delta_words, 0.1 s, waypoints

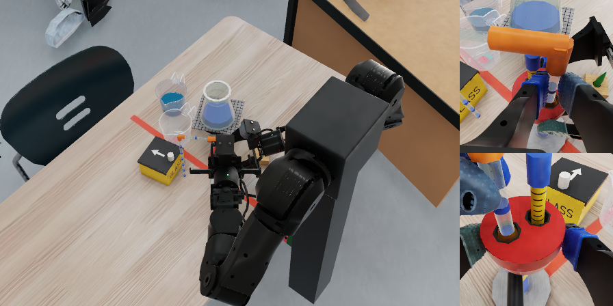R -10 1082 719, -93 34 -15, -16 0 99, 62. L -6 1029 701, 0 41 91, 100 0 0, 10. Camera 1206, 1 83 56, 100 -1 0

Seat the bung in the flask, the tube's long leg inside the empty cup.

R right 8 down 12 tipright 3 close 40 L down 5 tipaway 0 close 10
